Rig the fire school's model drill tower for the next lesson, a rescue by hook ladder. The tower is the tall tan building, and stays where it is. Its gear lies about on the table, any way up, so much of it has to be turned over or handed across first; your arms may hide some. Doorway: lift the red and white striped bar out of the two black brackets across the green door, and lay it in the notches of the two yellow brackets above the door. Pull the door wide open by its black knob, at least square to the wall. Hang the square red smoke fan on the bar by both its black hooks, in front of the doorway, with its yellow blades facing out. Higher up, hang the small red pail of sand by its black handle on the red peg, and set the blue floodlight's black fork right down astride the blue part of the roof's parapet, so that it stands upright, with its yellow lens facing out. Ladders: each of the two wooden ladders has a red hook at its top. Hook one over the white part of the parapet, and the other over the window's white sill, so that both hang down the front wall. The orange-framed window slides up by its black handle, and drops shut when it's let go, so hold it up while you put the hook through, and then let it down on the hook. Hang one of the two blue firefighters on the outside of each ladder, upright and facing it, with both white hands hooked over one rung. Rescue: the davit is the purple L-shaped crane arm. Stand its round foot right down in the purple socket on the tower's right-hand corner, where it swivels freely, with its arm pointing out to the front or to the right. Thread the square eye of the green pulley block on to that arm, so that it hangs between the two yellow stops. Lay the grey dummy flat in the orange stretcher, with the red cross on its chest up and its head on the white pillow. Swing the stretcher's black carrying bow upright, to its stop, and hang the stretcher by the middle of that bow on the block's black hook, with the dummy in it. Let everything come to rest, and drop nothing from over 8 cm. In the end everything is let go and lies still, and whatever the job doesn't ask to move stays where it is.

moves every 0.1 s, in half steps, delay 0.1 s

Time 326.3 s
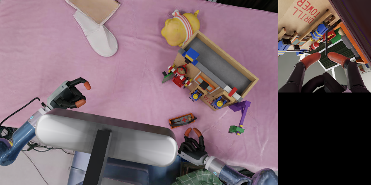C579 R553766261485482597436577504015e587678213 L456704285590458490524530593037e369662239

R499502506
R500502502
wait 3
R499502504
R499502508
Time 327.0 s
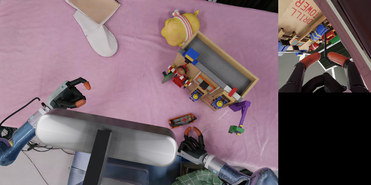C579 R553767262485482597436577504015e586679214 L456704285590458490524530593037e369662239

R500502512
R500502510502498500500
R500502510
R498502511
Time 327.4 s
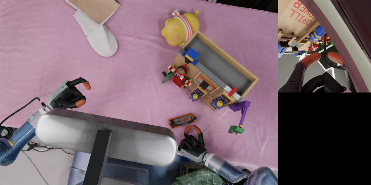C579 R553767264485482597436577504015e586679214 L456704285590458490524530593038e369662239

R498502511
R498500509
R498498509
R498498511
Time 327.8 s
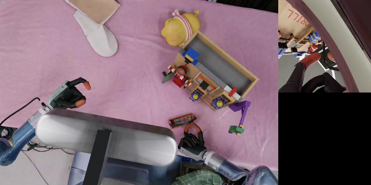C579 R553768265484482597436577504015e585680215 L456704285590458490524530593038e369662239

R498498513
R500498510
R498498511
R498498513
